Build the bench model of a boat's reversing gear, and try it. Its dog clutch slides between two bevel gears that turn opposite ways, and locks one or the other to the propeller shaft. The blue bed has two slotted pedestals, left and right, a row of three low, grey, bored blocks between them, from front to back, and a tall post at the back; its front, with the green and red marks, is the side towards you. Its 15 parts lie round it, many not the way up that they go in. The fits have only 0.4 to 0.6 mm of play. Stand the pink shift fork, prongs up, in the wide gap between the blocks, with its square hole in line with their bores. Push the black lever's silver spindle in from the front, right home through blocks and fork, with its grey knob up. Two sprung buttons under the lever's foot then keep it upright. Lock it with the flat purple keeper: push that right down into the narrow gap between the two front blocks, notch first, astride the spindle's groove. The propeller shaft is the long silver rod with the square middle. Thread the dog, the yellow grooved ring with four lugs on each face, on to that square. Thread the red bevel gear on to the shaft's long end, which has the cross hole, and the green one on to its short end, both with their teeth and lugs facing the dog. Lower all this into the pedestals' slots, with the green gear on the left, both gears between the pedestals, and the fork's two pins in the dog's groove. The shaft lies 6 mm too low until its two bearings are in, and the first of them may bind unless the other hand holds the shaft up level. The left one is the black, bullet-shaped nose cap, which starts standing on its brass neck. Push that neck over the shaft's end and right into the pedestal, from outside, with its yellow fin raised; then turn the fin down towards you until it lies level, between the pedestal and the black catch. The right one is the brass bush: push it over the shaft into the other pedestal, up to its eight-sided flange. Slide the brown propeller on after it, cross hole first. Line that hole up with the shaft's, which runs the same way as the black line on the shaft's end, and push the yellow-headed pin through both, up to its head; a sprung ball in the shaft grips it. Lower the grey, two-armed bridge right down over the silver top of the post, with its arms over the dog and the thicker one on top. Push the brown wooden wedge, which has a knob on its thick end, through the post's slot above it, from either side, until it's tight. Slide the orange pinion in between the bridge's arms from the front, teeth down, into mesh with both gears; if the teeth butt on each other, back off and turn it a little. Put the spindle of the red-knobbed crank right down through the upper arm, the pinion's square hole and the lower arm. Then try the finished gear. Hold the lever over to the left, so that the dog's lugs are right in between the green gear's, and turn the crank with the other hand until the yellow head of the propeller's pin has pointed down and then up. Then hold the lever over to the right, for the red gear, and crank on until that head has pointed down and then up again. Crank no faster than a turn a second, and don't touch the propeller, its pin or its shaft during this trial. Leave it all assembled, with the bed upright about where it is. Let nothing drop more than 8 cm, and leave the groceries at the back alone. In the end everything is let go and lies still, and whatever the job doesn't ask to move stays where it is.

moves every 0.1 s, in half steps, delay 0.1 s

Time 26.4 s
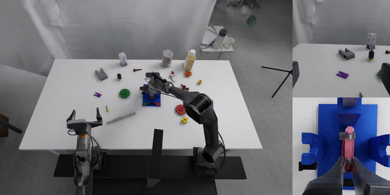C559 R514714391499594535600502499010 L428679341487507599599506513104

R497522497
R497522497
R497524497
R497524493495500498491
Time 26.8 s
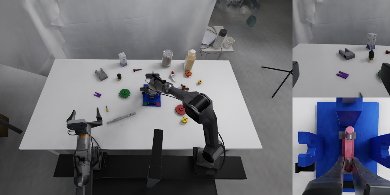C559 R515717391499593535600502499010 L428679341487507599599506513104

R499524489495502498491
R500522487492502497491
R501524484492504497491
R504528480489504496491
R505532478487504495491
R508536474487504495491
R508536474487504495491
R507540472484506494491
R500500500500500500491
R500500500
R500506496
R502506495
R496506495
R490506493
R494506492
R497506495
R499506494
R497506495
R497506495
R497506495
R497506495
R497506495
R497506495
R498506496
